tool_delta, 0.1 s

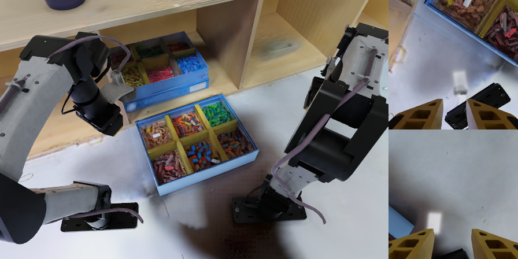R 348 524 437, 5 99 15, 93 0 -37, 34. L -206 507 364, 8 99 10, 82 -1 -58, 20. Camera 710, 1 82 58, 100 -1 0

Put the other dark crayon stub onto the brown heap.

R500500500500500500499 L478478500502505504499
